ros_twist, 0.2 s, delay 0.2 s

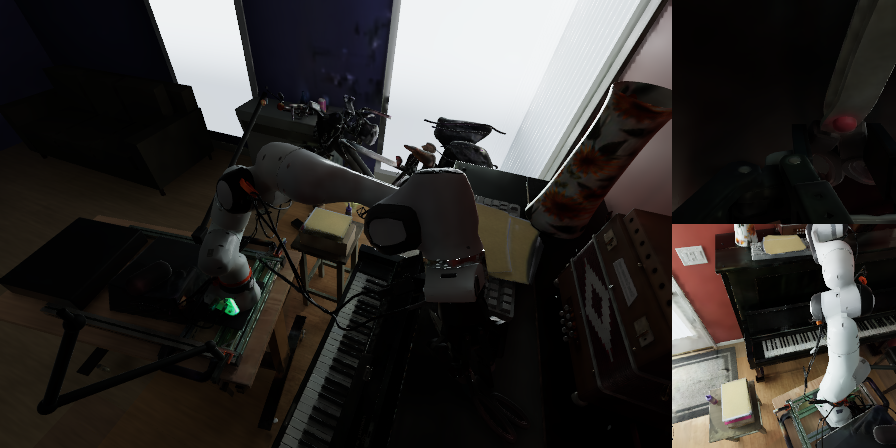R -347 -700 587, -55 -35 -76, 55 -84 0, 34. Camera -556 -518 1102, 69 17 -70, 23 -97 0

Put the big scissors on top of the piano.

twist: {linear: {x: -0.001, y: 0.001, z: -0.017}, angular: {x: 0.02, y: 0.00, z: -0.01}}
gripper: {position: 0.027}
